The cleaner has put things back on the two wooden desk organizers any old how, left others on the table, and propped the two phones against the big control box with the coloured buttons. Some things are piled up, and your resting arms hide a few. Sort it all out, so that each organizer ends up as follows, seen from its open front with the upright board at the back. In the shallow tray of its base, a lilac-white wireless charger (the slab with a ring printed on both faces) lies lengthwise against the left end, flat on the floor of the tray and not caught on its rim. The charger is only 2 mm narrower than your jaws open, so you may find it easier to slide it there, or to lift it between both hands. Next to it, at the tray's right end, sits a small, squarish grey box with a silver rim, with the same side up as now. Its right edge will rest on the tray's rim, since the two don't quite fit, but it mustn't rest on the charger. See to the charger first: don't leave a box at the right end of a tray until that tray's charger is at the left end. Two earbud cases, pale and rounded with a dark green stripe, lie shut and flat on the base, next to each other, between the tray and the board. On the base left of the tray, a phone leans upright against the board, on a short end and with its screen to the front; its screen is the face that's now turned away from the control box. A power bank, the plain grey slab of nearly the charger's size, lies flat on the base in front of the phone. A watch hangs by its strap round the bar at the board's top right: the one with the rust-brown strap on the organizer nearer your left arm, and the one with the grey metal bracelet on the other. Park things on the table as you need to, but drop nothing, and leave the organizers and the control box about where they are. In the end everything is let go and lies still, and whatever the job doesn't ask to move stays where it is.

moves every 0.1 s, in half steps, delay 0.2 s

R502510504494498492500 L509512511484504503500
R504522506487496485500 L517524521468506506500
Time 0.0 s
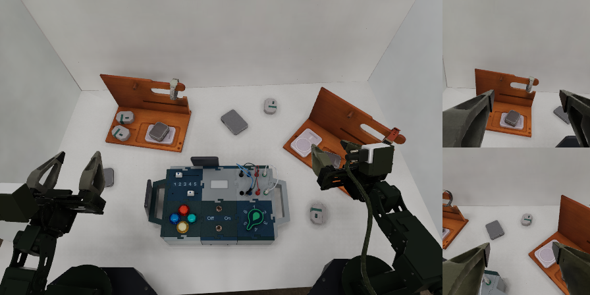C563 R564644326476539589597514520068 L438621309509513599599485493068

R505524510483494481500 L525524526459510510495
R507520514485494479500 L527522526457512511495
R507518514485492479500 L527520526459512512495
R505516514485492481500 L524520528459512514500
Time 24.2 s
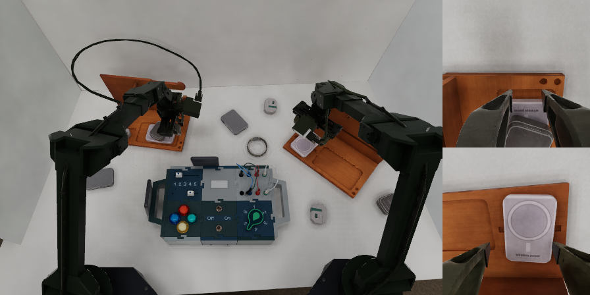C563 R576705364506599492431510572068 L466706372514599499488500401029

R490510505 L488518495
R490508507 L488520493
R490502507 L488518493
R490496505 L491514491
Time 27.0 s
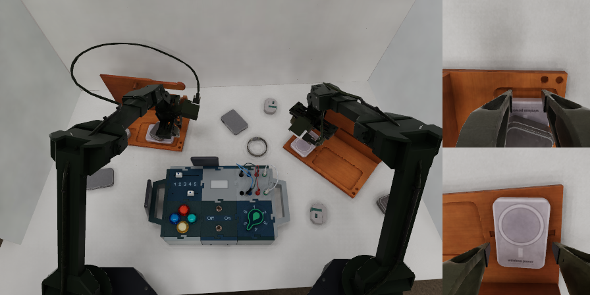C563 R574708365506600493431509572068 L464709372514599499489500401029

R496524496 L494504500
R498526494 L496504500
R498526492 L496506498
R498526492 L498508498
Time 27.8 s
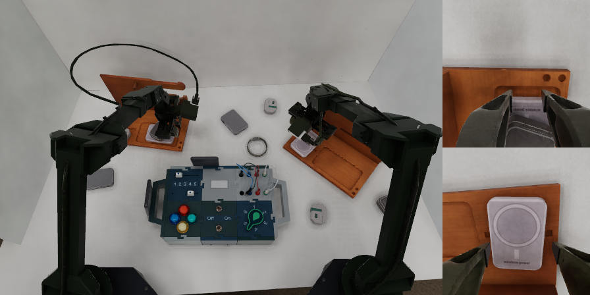C563 R574709366506600495431508572068 L463711372514599499489501401029

R507520482492500500500 L498508498
R507520484492500500500 L498508498
R509520485492500500500 L498506498
R509524485492500500500 L500506498
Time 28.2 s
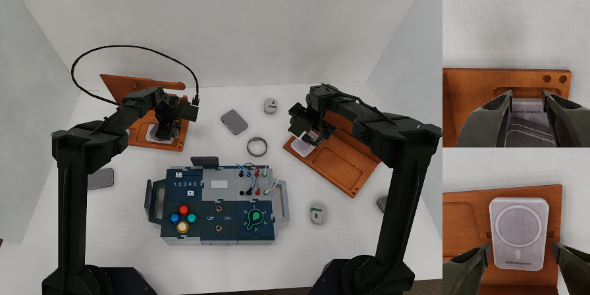C563 R574709366506600494431509571068 L463712372514599499488501401029

R509526487492500500500 L500506498
R507528488494500500500 L500506498
R509530487494500500500 L500506498
R509526491 L500504498
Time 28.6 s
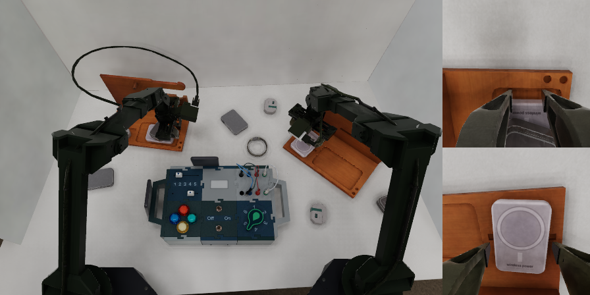C563 R574710365506599492430510571068 L463713372514599499489501401029

R509524489 L500504498
R509522489 L500504498
R509522489496502500500 L500506498
R507522488500502502500 L500504498
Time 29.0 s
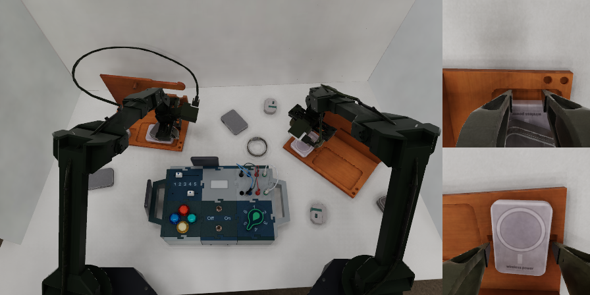C563 R574711365506600492430510571068 L463713372514599499489501401029

R509522485 L498506498
R507518486502500504500 L500506498
R507512488504500502500 L500506498
R506506492 L500504498
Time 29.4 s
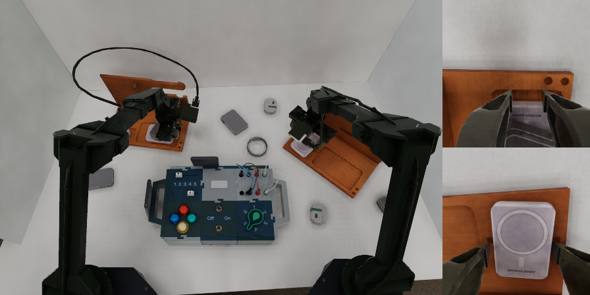C563 R575712364505600493430508571068 L463714372514599499489501401029

R506500496
R506498498
R506498498
R506498498
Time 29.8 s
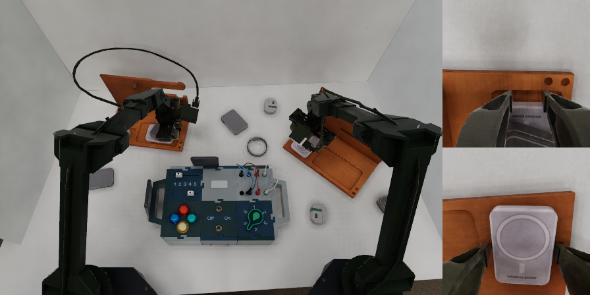C563 R575714364504600495430507571068 L463714372514599499489501401029

R504498498
R502498496
hold
hold
hold
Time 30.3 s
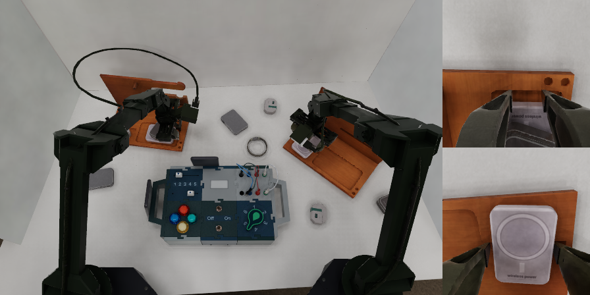C563 R575714363504600495430507571068 L463714372514599499489501401029

hold
R500500500500500500485
R500500500500500500485
R500500500500500500488
R500500500500500500488
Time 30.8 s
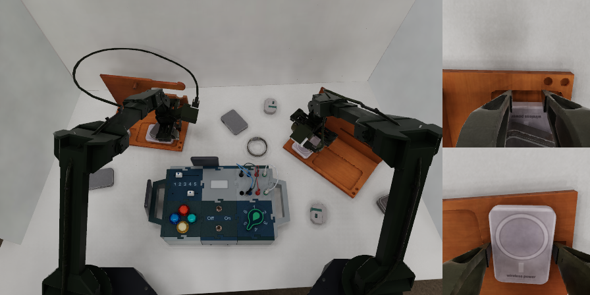C563 R575714363504600495430507571066 L463714372514599499489500401029

R500500500500500500488
R500488504 L498500500
R500474508504500502490
R500462500504512502490 L496500500
R503456488504524502490 L494500502
R506466466502536500490 L494498502
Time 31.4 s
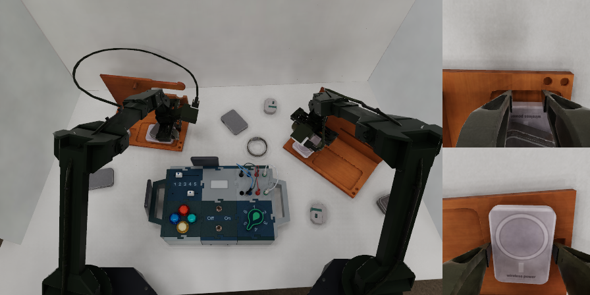C563 R575712363504600496431506572066 L463714372514599499489500401029

R507478456502544500490 L494500502
R511488449500546502490 L492498502
R511492449500546502490 L492498502498500502500
R513494447500546502490 L488498503
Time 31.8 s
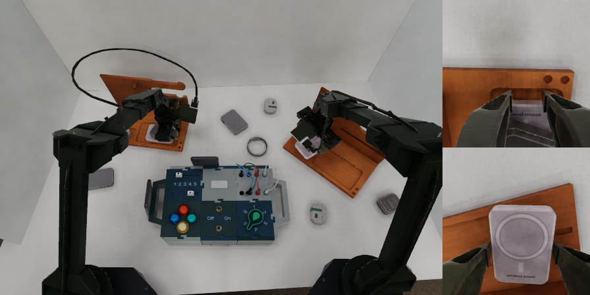C563 R577706357503600496449505586066 L462715372514599499489500401029

R511498449500546502490 L488500503
R513498449500546502490 L485496509
R515500449500546502490 L485498509
R519498449500546502490 L485498509
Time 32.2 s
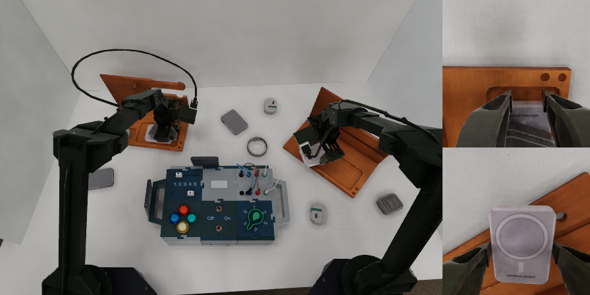C563 R579705348502600496475505597066 L461715371514599497489499401029

R521500449500548502490 L485498509
R527500454498548502490 L485496509
R531500458498546502490 L485496509
R540500474498546500490 L486496507
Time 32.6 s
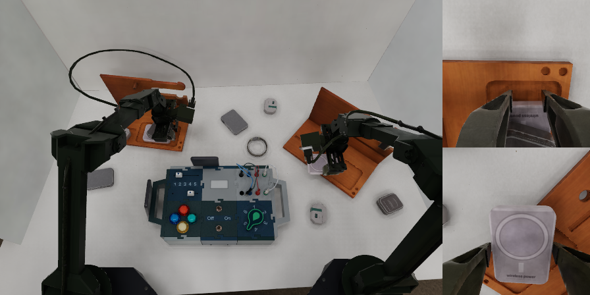C563 R583704339500600496504504600066 L459715371514599497489499401029

R545498491498548500490 L486496507
R539502514498548502490 L486496507
R532502534498548502490 L486496507
R521508549498546502490 L486496507
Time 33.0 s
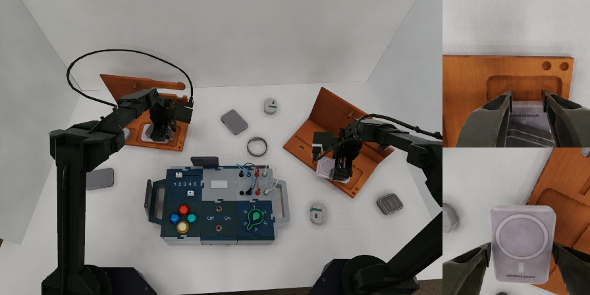C563 R590703336499600496533504594066 L458715372514599497489499401029

R515518551496544502490 L488496507
R508520537496530502490 L490496505
R503528524496520502490 L490496505
R497534516496516502490 L490496505
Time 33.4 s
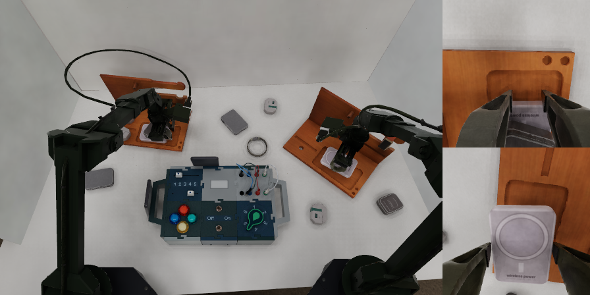C563 R594703342498600496557505582066 L457715372514599497489499401029

R495536514498514502490 L488496505
R495528512498510500490 L492498506
R495526510 L492498506
R496526508 L492498506
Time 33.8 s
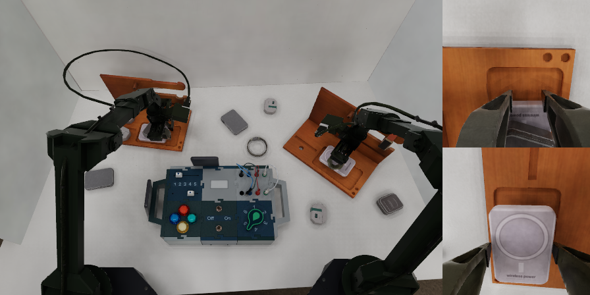C563 R594706345497600495564506576066 L456715372514599497489499401029

R493528510 L490498505
R491528509 L492498506
R492528508 L490498505
R492524508 L492498506
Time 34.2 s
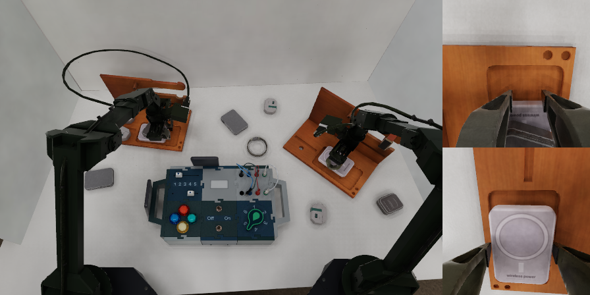C563 R594709345497600495566506575066 L455715372514599497489499401029

R492518506 L492498506
R492514504 L494498504
R492512506 L494498504
R492512504 L496498504
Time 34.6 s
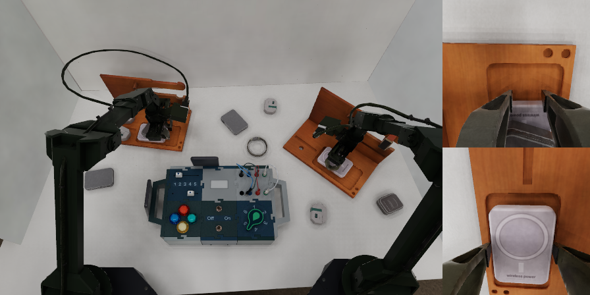C563 R594711346497600495566506575066 L455715372514599497489499401029

R492512504 L498498504
R494508504 L500498504
R496504504 L500498504
hold
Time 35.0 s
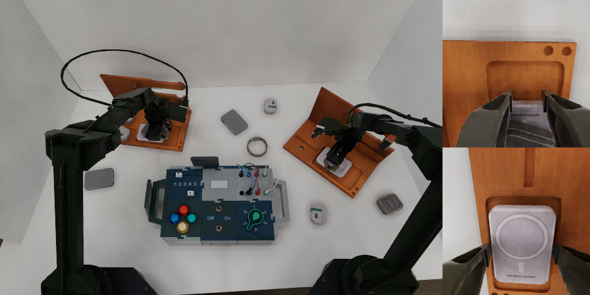C563 R593712346497600494566506575066 L454715372513599498489499401029

hold
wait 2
R502506498500500502490
R506510500
R506514500
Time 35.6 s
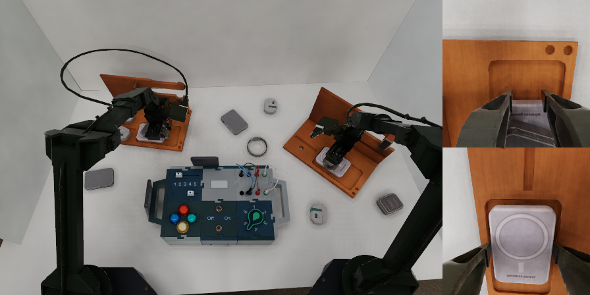C563 R593712346497600494566506575066 L454715373513599498489499401029

R508514502
R504510502502500500490
R500506506
R498502506504500500490
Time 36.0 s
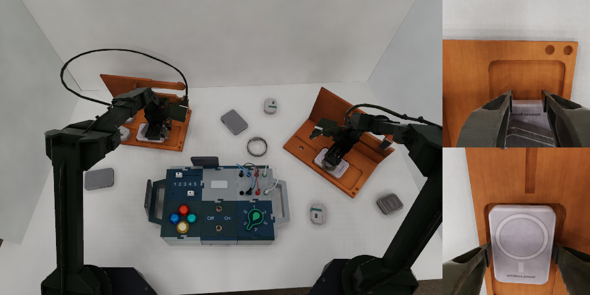C563 R592714346496600494566507575066 L454715373513599498489499401029

R494502506
R496500506
R496502502
R496502504
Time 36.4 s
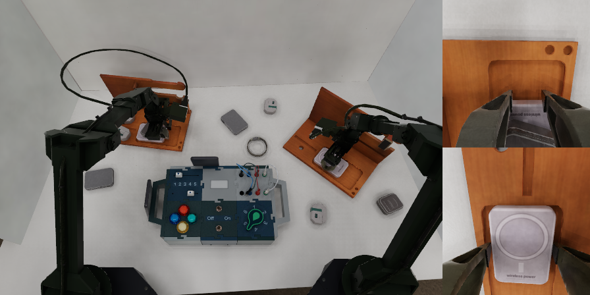C563 R592715347496600495566506575066 L454715373513599498489499401029

R496502502
R496500504
R496502502
R496502502502498500514
R496502502
R496500504
hold
R504500496
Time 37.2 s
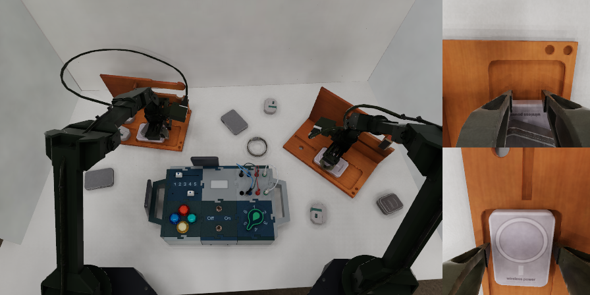C563 R591715348496600497566505575068 L454715373513599498489499401029

R504502496
R504488500502500500500 L504486504502502500500
R504476504 L504470508504502498500
R504458506 L508458508504494498500
R506444504 L509446509506488500500
R480448493506502500500 L505442510508476500500
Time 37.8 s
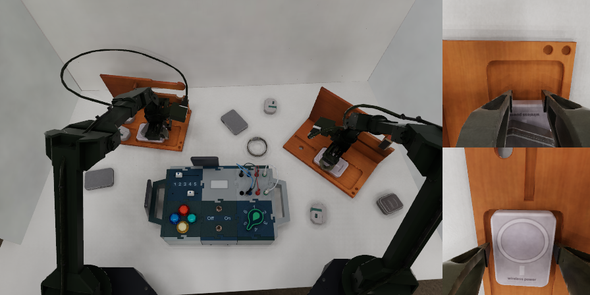C563 R591714348496600496565506575068 L454714372514599497489499401029

R455460477506506500500 L502448506508468500500
R451474475506504502500 L502462502506474498500
R438484492504502502500 L498466502504476498500
R431488510504506502500 L492468504506474498500
